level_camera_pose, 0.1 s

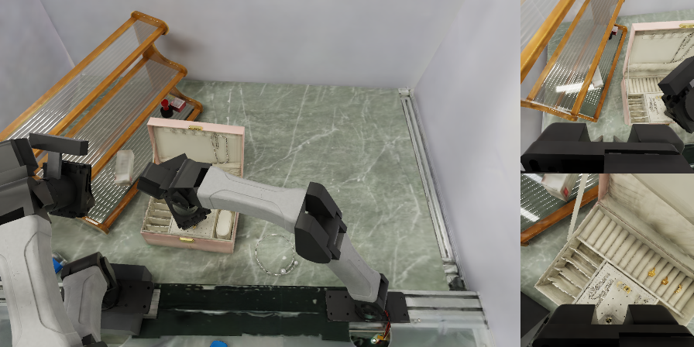R -128 828 350, -16 94 29, 86 0 51, 7. L -326 683 332, 11 77 62, 99 0 -17, 16. Camera 922, 4 85 52, 100 -4 0
R468707338484594529586500551007 L418671333511577562599500483016

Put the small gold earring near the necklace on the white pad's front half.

R468707337484595528586499551003 L419671333511577562599500483016
